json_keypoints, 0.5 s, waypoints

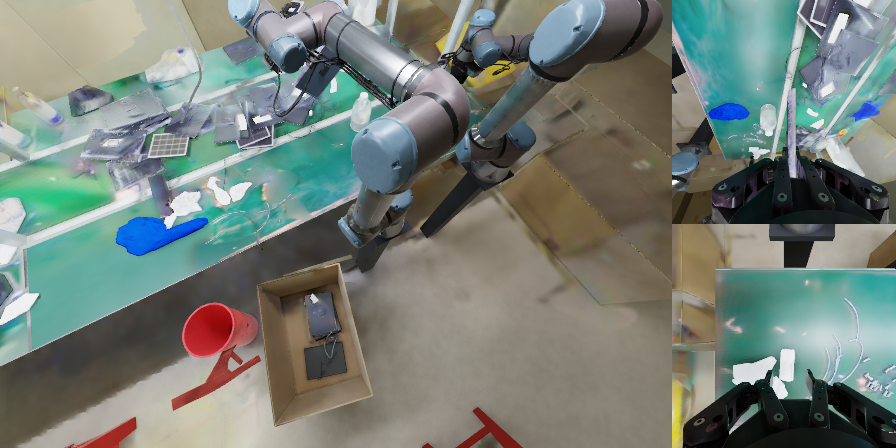R 392 -303 874, 0 0 -100, 0 100 0, 55. L 491 319 1167, 24 -61 -75, 97 17 18, 12. Camera -263 629 1728, 34 -17 -93, -46 -89 0
{"right": {"points": [391.9, -302.7, 993.5, 392.2, -340.6, 873.6, 392.2, -265.3, 873.4]}, "left": {"points": [461.8, 392.8, 1257.2, 506.7, 321.7, 1170.1, 475.7, 316.3, 1164.4]}}

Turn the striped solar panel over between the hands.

{"left": {"points": [399.3, 329.2, 1284.2, 421.6, 258.4, 1189.4, 401.9, 254.9, 1189.5]}}
